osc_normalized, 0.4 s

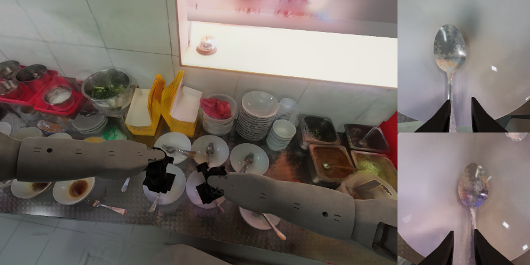R 394 127 73, 11 11 -99, 72 -70 0, 21. L 341 306 74, -10 -3 -99, 13 -99 1, 21. Base. Head 21 53. Camera 132 78 834, 56 21 -80, 36 -93 1

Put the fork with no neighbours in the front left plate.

[0.056, -0.239, 0.369, 0.114, -0.101, 0.028, 0.50, 0.071, 0.133, 0.313, 0.029, -0.231, 0.005, 0.50, 0.000, 0.000, 0.000, 0.000, 0.000]
